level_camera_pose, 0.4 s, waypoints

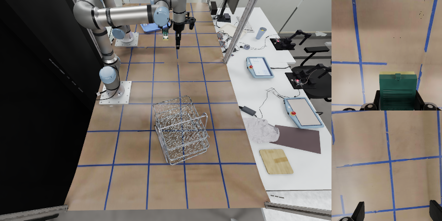R 81 637 881, 3 100 -3, -8 -3 -100, 88. L -10 750 1219, 1 94 -34, 100 0 4, 45. Camera 1005, -1 87 49, 100 1 0
R520659470503600497492497400088 L498688555501594466600500504045

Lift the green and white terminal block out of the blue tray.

L493687543500594466600500502005
